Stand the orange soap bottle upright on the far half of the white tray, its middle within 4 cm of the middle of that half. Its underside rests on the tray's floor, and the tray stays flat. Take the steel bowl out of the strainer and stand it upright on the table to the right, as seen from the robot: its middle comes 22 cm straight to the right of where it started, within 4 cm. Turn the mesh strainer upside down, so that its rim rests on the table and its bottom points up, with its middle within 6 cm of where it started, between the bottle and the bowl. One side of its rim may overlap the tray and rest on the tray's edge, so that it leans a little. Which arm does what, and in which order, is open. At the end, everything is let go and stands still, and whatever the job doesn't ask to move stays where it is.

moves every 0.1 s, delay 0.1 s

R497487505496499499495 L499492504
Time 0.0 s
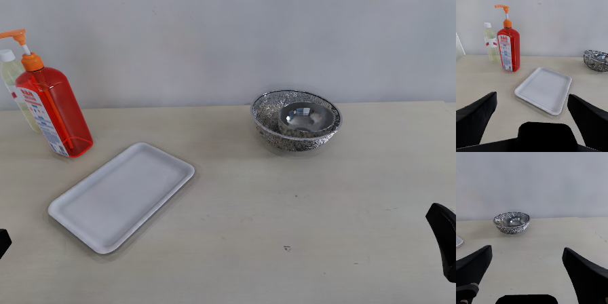C541 R567563297496519598600509502101 L421568296508529596600496493102

R495475510491497498495 L498484508501498500500
R490459526486495496488 L495469518502497500493
R487451539482494494490 L494456527504496500493
R483456554480493493487 L492450536505495500492
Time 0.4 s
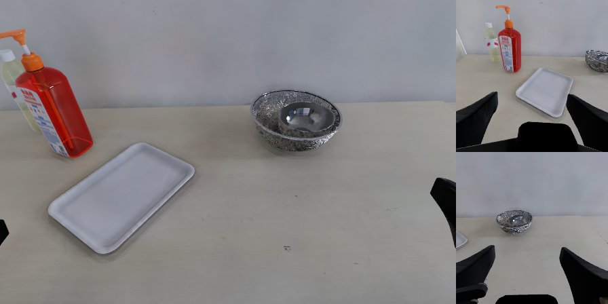C541 R565554302493529595600509504091 L421565298506530595600497495097

R482465562479493492491 L491451542506495500495
R480481567480494491488 L490456548506495500493
R478491570480494491492 L489461551505495501495
R476504570482495492489 L488467554505496501493
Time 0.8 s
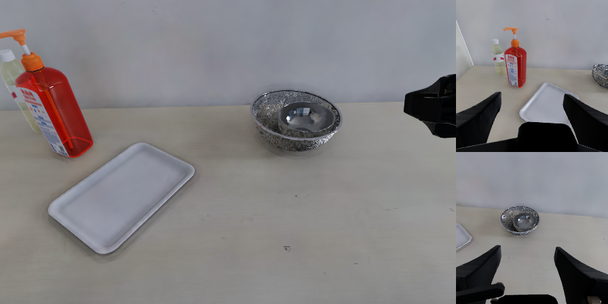C541 R559542319489548587599504510077 L418553309501528596600497500089

R475512570483495492492 L487471556505496501495
R474523568484495492490 L486478558505496501493
R474528566484495492493 L485482559505496501495
R473537561485496492491 L484489559505496501494
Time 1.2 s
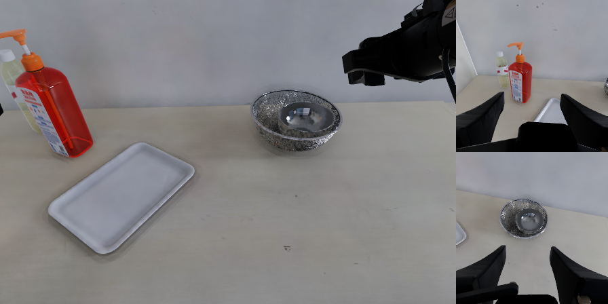C541 R549546346489567573599498517062 L414544329495525597600498505080

R473543557486496492494 L483494559505496501500
R473550552487496492491 L481501558505496500494
R474554549487496492494 L480503557505496500495
R475558543487496492492 L480508553505496500494
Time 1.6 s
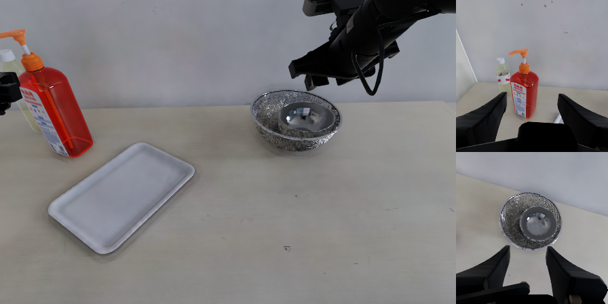C541 R540558364490578562597494522052 L410545346492524597600500509074

R476561538488496492494 L481511550505496501500
R481554528490497493494 L484510539504497501500
R485546520492497494500 L486507531504497501500
R493527511495498496500 L490501518504498500500
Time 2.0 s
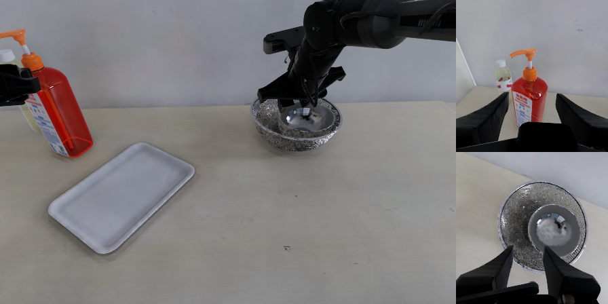C541 R530580377494587550595490528042 L404551363488522597599500512068

R498511505498499497500 L494497510503499500500
R502501502 L496495505
R502498501 L497494504
R502499501 L498495503
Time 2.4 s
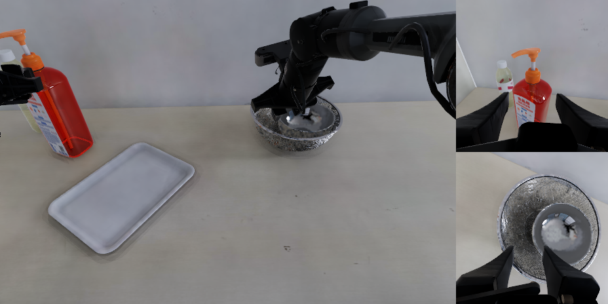C541 R528585379495588547595489529042 L402552365487521597599500513068

R502500501 L498496503
R502500500 L499497502
L499498502
hold
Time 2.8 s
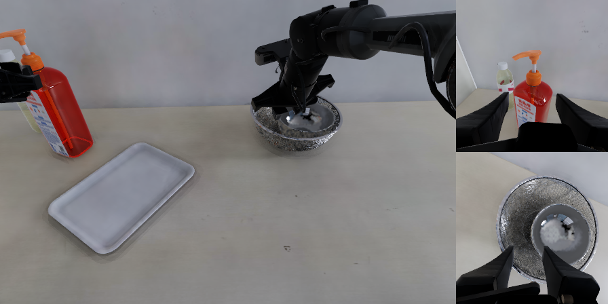C541 R529585379496588547595488530042 L402552366487520597599500514068

hold
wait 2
R502506506501501501500 L499501508
R503511511501501502500 L498503516
R503519520502501503500 L497506529
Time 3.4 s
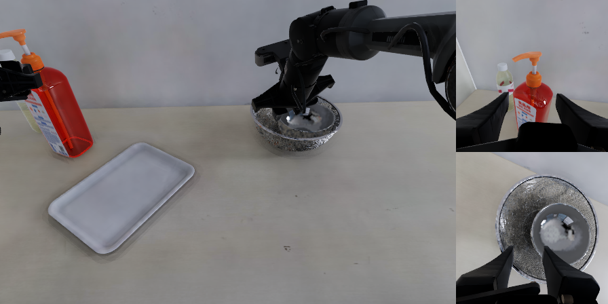C541 R529586380496588547595488530042 L401551368487520597599500514068

R504525527503502504500 L496508537
R503527528504501503500 L496509541
R501528526503501503500 L497509542
R499521521503500502500 L498508534
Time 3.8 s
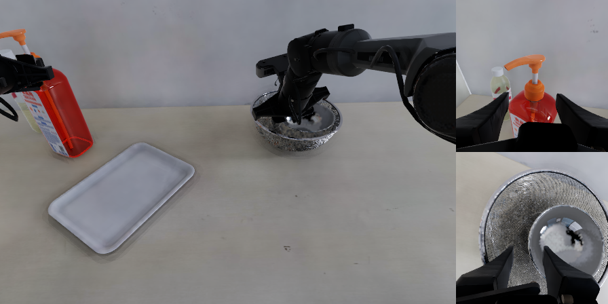C541 R530596386496588547595489529042 L400554380487519597599500514068

R499514517502500502500 L498509527
R500505512502501502460 L499507514498500500460
R501499508502501502460 L501505506498500500460
R501496506502501502474 L502504501498500500460
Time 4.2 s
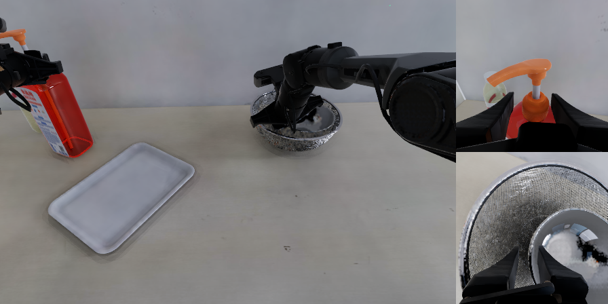C541 R529602389495588547595489529018 L398555389487518597599500513045

R501496505502501502492 L502504499498500500465
R501496504502501502492 L501503499498500500465
R501496504502501502492 L501504499498500499466
R501484504 L501498499
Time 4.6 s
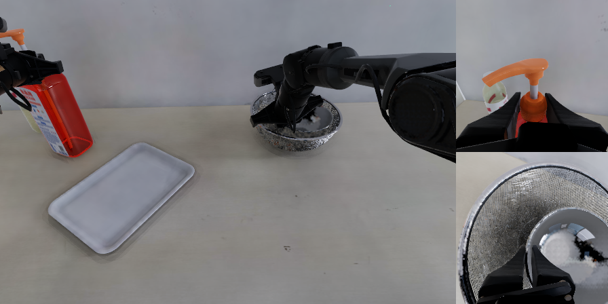C541 R529602390495588548595490529010 L399555389487518597599500513035

R501472503 L501493499
R501451502 L501483499
R500433501 L501474498
R500432501 L501471498
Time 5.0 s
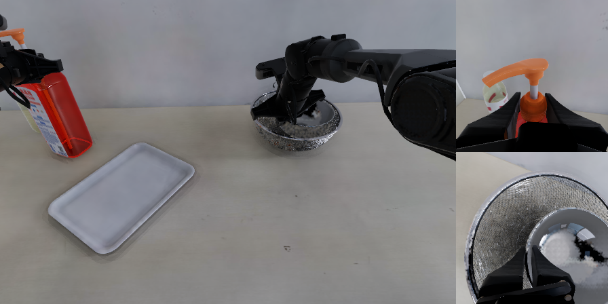C541 R529596391495588547596491527010 L398555389487522597599500514035

R500440500 L501468499
R501463498 L501468500505500500490
R502481497 L501469501507500501490
R502490497 L501469501508500501490
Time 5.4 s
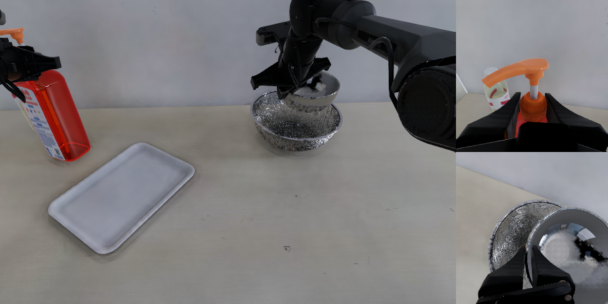C541 R529581392494587549596491527010 L398555388487528595599500514035

R502491499 L501469501509500501490
R501491499 L501469501509500501490
R501490500 L501469501509500501490
R501492500 L502471501508501501490
